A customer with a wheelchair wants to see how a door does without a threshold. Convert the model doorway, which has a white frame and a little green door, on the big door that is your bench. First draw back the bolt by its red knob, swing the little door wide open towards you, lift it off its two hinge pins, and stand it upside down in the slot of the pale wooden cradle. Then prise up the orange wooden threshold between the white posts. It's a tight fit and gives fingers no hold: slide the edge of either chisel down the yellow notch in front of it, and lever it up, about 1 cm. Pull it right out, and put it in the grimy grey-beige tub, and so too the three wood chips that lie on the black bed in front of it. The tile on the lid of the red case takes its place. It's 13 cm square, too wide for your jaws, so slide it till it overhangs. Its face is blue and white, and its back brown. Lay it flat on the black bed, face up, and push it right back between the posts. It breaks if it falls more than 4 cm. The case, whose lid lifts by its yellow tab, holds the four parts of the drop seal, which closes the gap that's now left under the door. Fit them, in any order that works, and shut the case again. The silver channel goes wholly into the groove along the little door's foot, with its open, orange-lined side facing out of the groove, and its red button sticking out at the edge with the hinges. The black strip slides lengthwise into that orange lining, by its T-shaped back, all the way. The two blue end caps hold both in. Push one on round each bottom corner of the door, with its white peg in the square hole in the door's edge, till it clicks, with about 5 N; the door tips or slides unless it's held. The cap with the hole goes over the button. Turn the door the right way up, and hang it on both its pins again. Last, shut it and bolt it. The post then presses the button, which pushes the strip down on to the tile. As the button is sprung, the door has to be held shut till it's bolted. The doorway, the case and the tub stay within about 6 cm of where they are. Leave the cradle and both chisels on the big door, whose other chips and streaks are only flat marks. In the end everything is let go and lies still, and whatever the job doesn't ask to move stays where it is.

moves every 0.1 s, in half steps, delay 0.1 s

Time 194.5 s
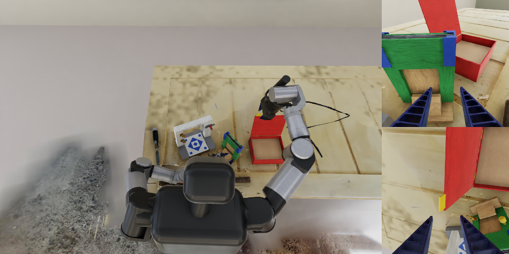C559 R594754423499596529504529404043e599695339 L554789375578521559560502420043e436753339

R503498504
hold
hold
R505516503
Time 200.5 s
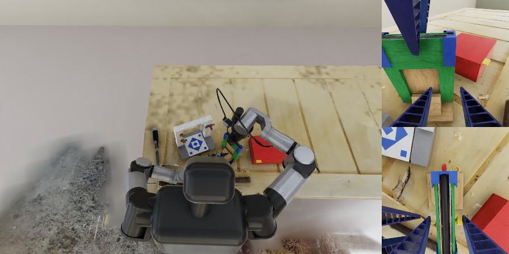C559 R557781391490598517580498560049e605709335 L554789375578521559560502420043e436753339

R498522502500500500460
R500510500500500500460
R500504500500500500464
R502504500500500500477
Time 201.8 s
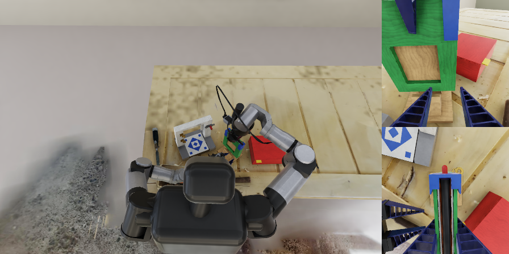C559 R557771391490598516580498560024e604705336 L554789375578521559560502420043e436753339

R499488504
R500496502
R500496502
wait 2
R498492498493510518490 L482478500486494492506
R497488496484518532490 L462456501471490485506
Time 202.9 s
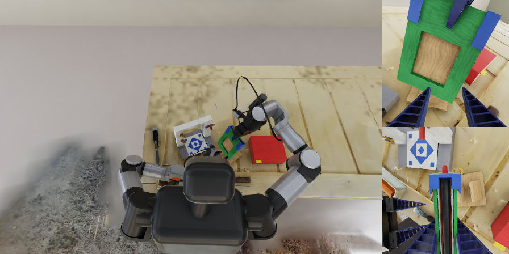C559 R555764389452588503582544538024e609708331 L541776375572531562569466437048e425746340

R500482498471534561490 L448426496457482478500e454472495
R502482498471534559490 L449424500455482478500e452466495
R502486498469534559490 L447424510455484476500
R498486498469532559490 L448422514455486478500
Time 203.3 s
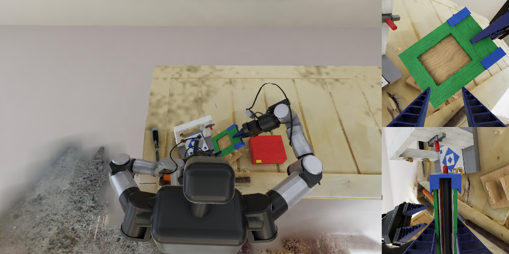C559 R554759389423564502563576511024e612715327 L531764374570541559569440460048e416739339

R502492498469534559490 L450420524455488480500
R502492498469534559490 L457418529455492478500
R502498498469534559490 L459426541453494481500
R502500498469534559490 L462432546454494483500
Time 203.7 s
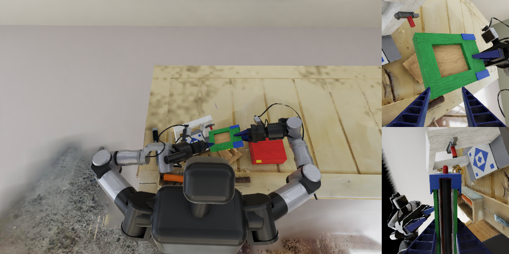C559 R553756389404522516518596479024e614729319 L520750378573552544560420494048e405722338

R501506496468536557490 L474442554452494483500e494462499
R501510496470536557490e494590416 L484452556452494485500e515490513
R501516496473532550490e482592418 L501468555453494487500
R504512499479532547490 L512480553453496487500
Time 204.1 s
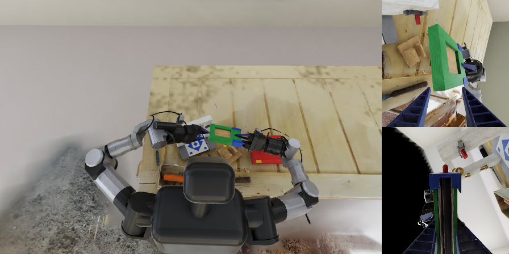C559 R554757389407493536479590461024e615742307 L517742385577557529553418521048e404715339

R504508499484524534490 L520494541462496491500
R499512496488516523490 L519498535473496495500
R500502500496508513490e479532476 L513500514485498497500
R499500496e484522489 L503500507
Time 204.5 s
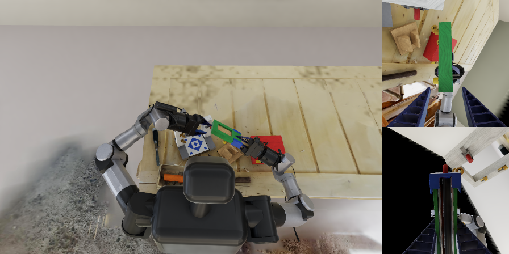C559 R554760390417479551454578458024e611752297 L520740392580558516548423542048e412716345

R504494499
hold
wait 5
L517512503502500500500
L534526506
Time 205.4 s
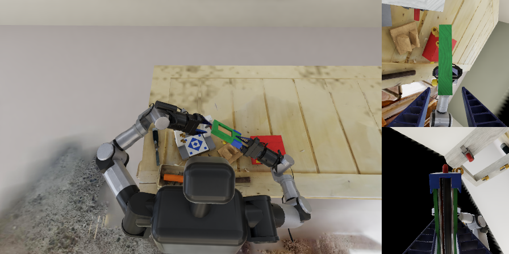C559 R554759389417478552453578458024e609754296 L521741393580558516547423543048e414717345

L542534506502502502500
L540532508
L534524508
L528520507
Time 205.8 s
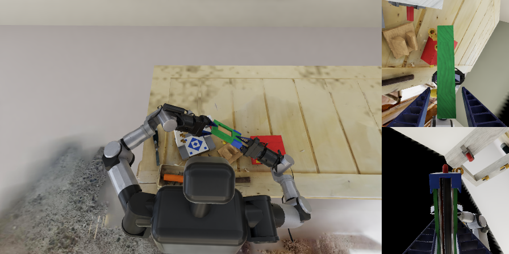C559 R554759389417478552453578458024e609754296 L529748394580558516548423542048e419720348

L515510505500500500460
L504504501500500500460
L498498502500500502464
L498500500500500502476
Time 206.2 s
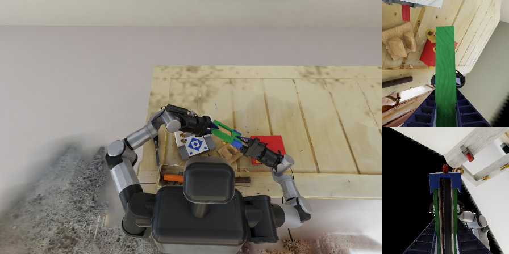C559 R554759389417477552453578458024e609754296 L531749395580558516547423542024e421721349

L498500500500500502476
L498502500500500500476
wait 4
R500500500500500498516
R500500500500500498516
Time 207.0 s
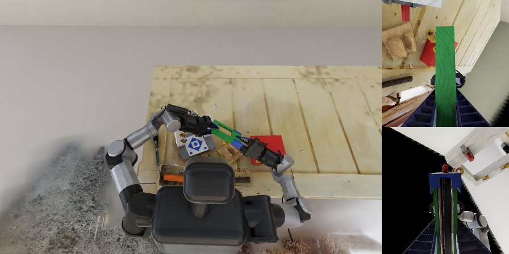C559 R554759389417478552453578458024e609754296 L532749395580558516547423542024e421721349

R500500500500500500513
L502496500
L502496500
L502496500
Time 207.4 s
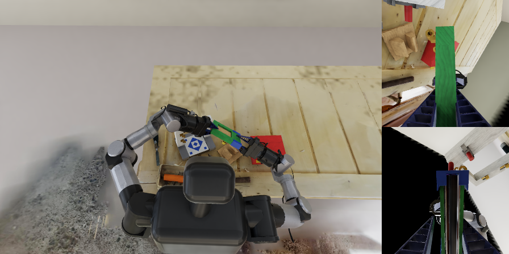C559 R554759389417478551453578458038e610754295 L531750395579559516548423542024e421721349

L502496502
R518508490 L502496502
R539512478 L502496500
R552516472 L502496500
R555516469e496508480 L502496500
R546514475e491512483 L502496500
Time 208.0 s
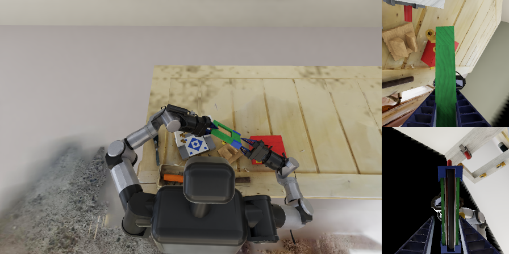C559 R562761383417478551454578458038e610754293 L531750395579559516548423542024e421721349

R535510483 L502496500
R517504493
R506504497
hold
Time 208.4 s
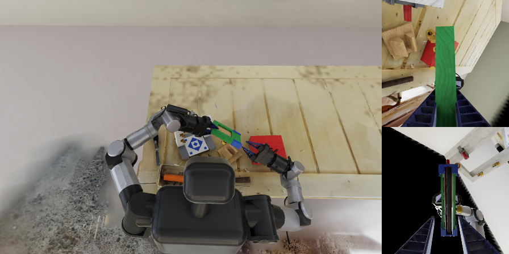C559 R567763381417478551453578458038e609755292 L531749395580558516548423542024e421720349

hold
hold
R490502502514496489486 L483500487506500519490
R478504504530494478486 L464502474511500537490
R465504511545490469491 L453510460521504555490
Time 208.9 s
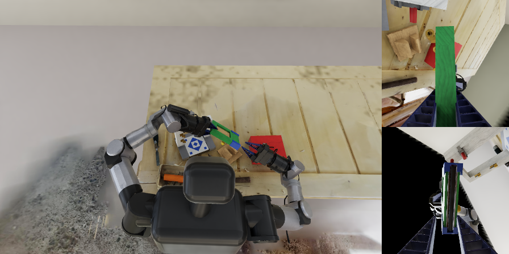C559 R565763381414479547461586466026e609754296 L528749393572567519557428540024e422714350

R457508510554486461500 L446522455523504567490
R456508513557486458500 L449532457526502570490
R456512513557486460500 L452542463528500570490
R455516511555484461500 L452552461528498570490
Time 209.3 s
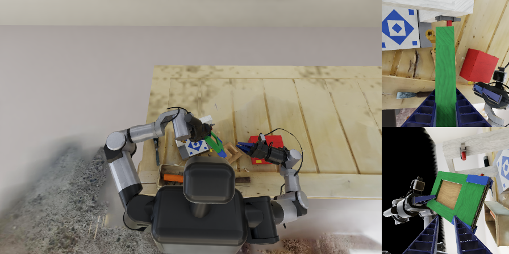C559 R556766383406490532491600503024e608753305 L517755385532589533585458530024e430700352

R456518513555484459500 L450552465528496570490e603476517
R455520511557486458500 L449544469526496560490e596482510
R455520511557486458500 L452534473524496550490
R455524509557484458500 L451522489521498537490
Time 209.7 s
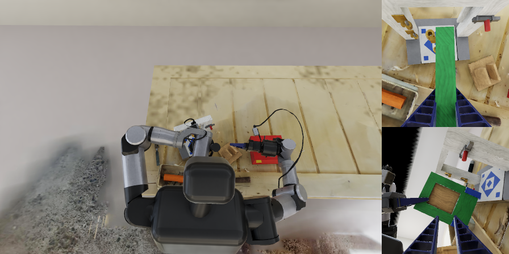C559 R547771385403509522518588543024e607750311 L507764378493586550595491529024e446695354

R455524511559484458500 L457516498515500526490
R455528511559486460500 L460512516509500513490e498468492
R455530509557484460500e495512493 L468512523e484466491
R454538505555484459500 L476502521
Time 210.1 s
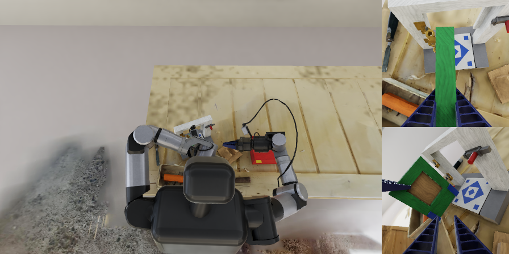C559 R539778388407531520534553578024e607750311 L500767379485582555596498528024e450691353

R453532509557486460500 L489502508
R458534506552488463500 L496500503
R462532503545488469500 L495500505
R472526501532490477500 L495500505e505486495
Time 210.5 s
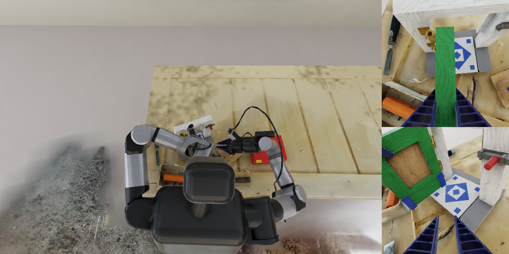C559 R531785390416546527535510593024e606752309 L499768379485582555596499528024e449689353

R477518498521492484500e488516492 L495500505e507484495
R489510498511496492500e489514496 L493498505
R494500499 L494500503
L494500503
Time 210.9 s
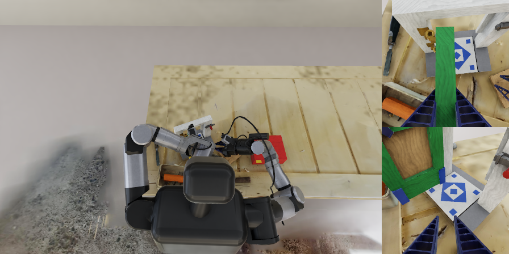C559 R528788390418549529532499595024e605754308 L500768380485582555596499528024e449688352

L494500503
L494500503
L494500503
L494500503
L496500503
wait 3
L496500509
L493500516500498502490
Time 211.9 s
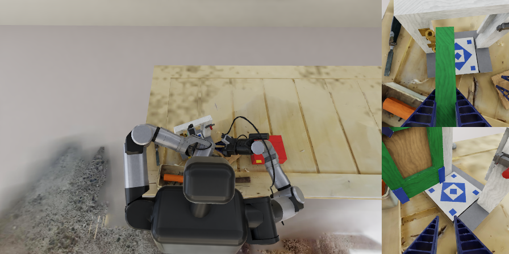C559 R528788390418549529532499595024e605754308 L499767380484582556596499528024e449688352

L489502518500496500490
L491504516
L494510509
L498516502
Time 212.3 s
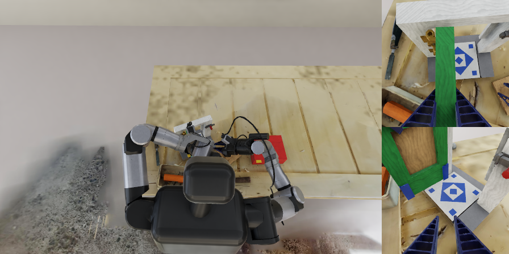C559 R528788390418549529532499595024e605754308 L497768383483581556595499530024e448688352

L500520500
L500520500
L500518500
L500518500
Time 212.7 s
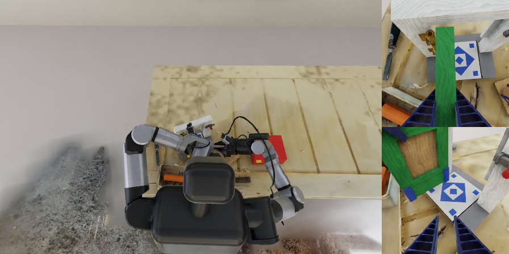C559 R528788390418549529532499595024e605754308 L497771384483582555595499530024e448690353

L500520500
L500518500
L498512500
L500504500
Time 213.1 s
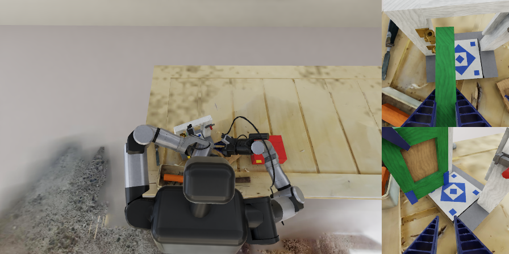C559 R528788390418549529532499595024e605754308 L497774384483582555595500530024e449692353

hold
hold
L500504500500498500522
L500504500500498500523
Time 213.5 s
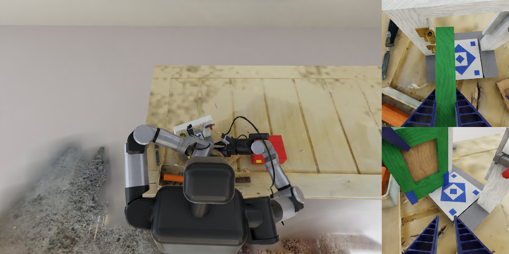C559 R528788390418549529532499595024e605754308 L497774384483581555595499530026e449691353

L502478489500500500519
L504454477
L506442478
L503446483502502500500
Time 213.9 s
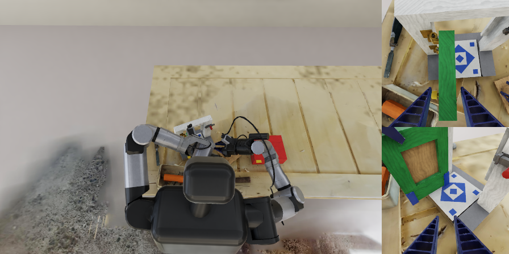C559 R528788390418549529532499595024e605754308 L498768381483581555595499531045e448689352

L486460511504510497500
L468472537503516495500
L445484541506528491461
L434492535509542486461
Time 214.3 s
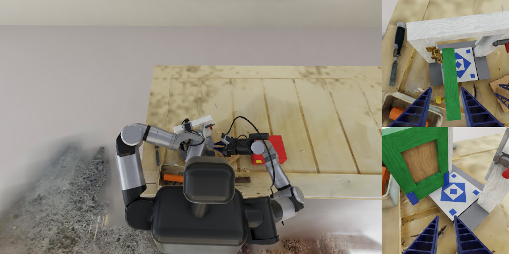C559 R528788390418549529532499595024e605754308 L492759387494579561598494518032e433686347

L429522510513550485475e323538437
L435544492515556483494e327552409
L455584476516558489500
L464608481525552493500
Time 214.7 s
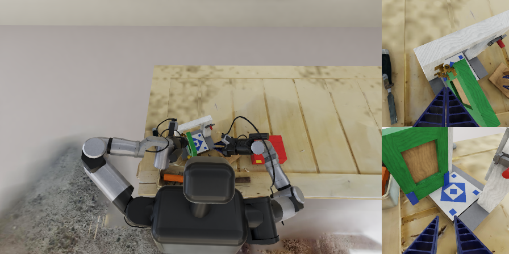C559 R528788390418549529532499595024e605754308 L480764392528567569596484477003e403694335

L494636469526548499500
L508648470533544502500e469632476
L528638456535542501500e483644477
L536628444535540501500e489644465
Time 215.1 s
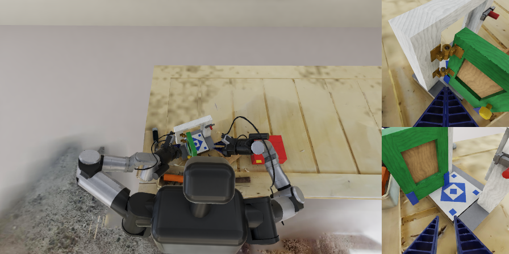C559 R528788390418549529532499595024e605754308 L482785389548551571585493448003e394711327

L534596442526532499500e495614464
L523570449518522499500e498578468
L507536474506508499500
L500512492
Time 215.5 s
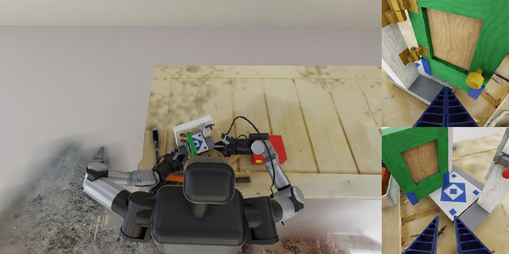C559 R528788390418549529532499595024e605754308 L487798381560540569575502434003e393727323

L501504496
L501502496
L501502496
L501502496
L501502496
L501502496
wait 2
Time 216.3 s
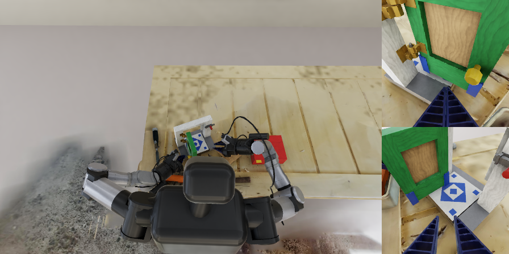C559 R528788390418549529532499595024e605754307 L487798380560540569575501434003e393728323

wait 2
R503482514498520498500 L517500505
R503464528497538496500 L534500510
R500450533499546496500 L543498512
R498462523500534498500 L522500508
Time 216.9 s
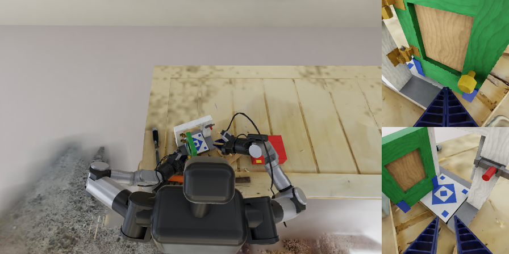C559 R529782396429552547555501584024e606753306 L492798381560541569575501434003e396730325

R496458521499534496500 L520498508
R502470520497530496500 L512500508
R492452524502532498500 L516498509502496500500
R502454532497546496500 L517500513500492502500
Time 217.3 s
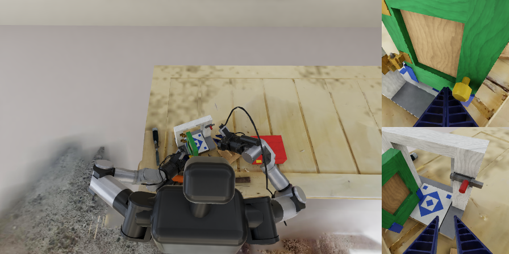C559 R530776401441555560571500570024e605753308 L495798382559541569576501435003e399732328

R493450526502534498500 L528498517500488500500
R493466518502522498500 L531494522502484500500
R498486509500512498500 L534496530502480500500
R494494501 L536494538502478500500
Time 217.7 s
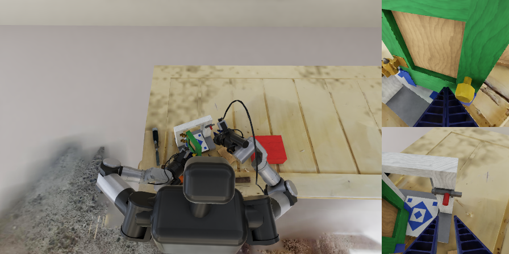C559 R530769406458556571586499551024e599755315 L501798386550541576583501444003e407738333

L531494545502478500500
L526494548502478500500e556538514
L518496551502476500500e555536510
L512498553500474498500
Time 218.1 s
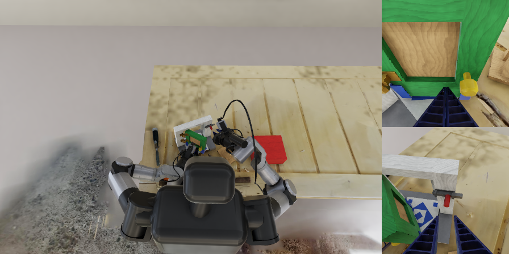C559 R530769406458556571586499551024e599755316 L507798395538541583591500459003e418745337

L505498548500478500500
L502494542502482500500
L497496537502484500500
L496496533502486500500
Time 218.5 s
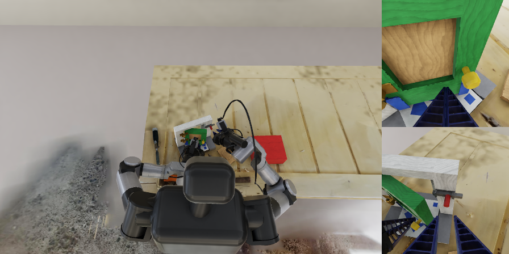C559 R530769406458556571586499551024e599755316 L507798403526541587596500471003e426749339

L494496532502486500500
L492496532500486500500
L493496526500488500500
L494496522502490500500e516510497
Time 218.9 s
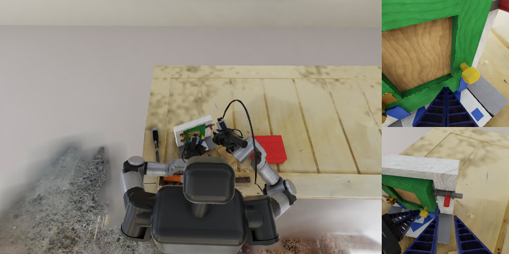C559 R530769406458556571586499551024e599755316 L506798408519541589598500479003e430750339

L493498518500492500500
L491500516500492502500
L494498511
L497496507
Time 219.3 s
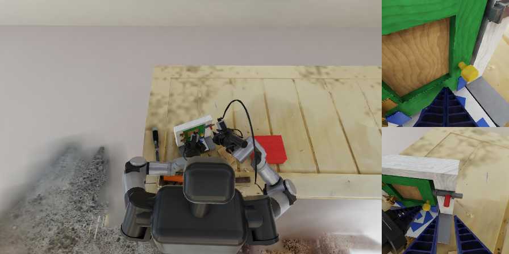C559 R530769406458556571586499551024e599755316 L505798411515541590599500484003e433751339

L497496505
L497496505
L497496505
L497496505
L497496505
L497496505
L497496505
L497496505
L499496504
L498496502
hold
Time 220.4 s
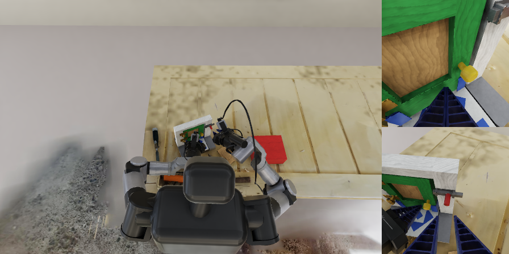C559 R530769406458556571586499551024e598755316 L505798411514541590599501485002e433751339

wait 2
R490512520
R481524540
R478532543500498500500
R479532541
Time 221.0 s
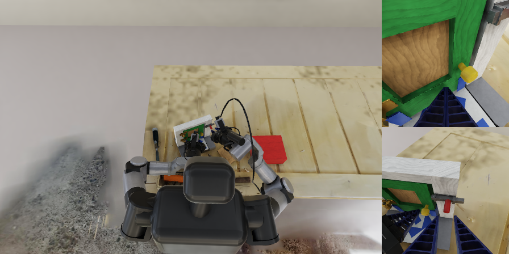C559 R527772412458556572586499552024e595756318 L505797412514541590599500485002e433751339

R483524526
R484514511
R480506500
R478502494
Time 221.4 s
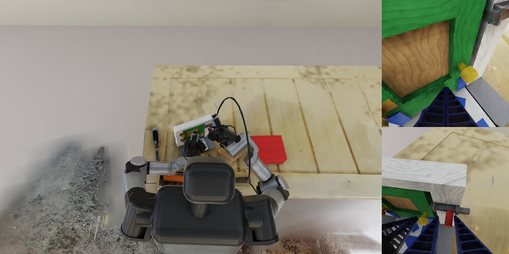C559 R523776415458556572586499551024e591757321 L505797412514541590599500485002e433751340

R476500490
R476500490
R484500493
R495500497
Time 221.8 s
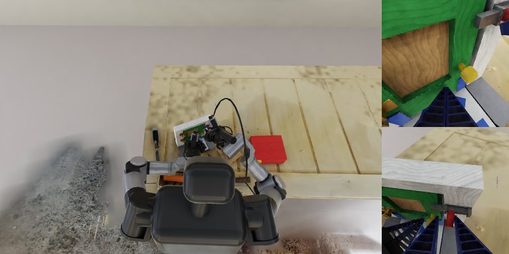C559 R520776414458556572586499551024e589758321 L505797412514541590599501485002e433751340

R497500496
R497500496
R497500496
R498500498
R498500498
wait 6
R512490489 L497484476
R526480479 L492468451
R550470474 L497462431
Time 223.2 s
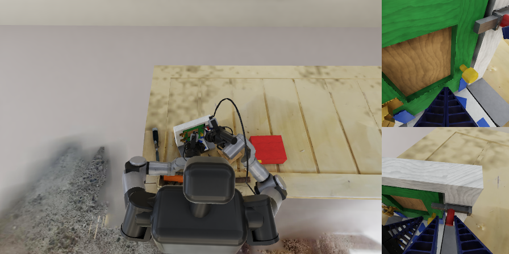C559 R520774412457556571585500552024e591758320 L504795409513540591599501486002e432750339

R566466473 L498460425
R561470478 L498468437
R549476482 L499478451e491516483
R531490492 L501494473e495516485
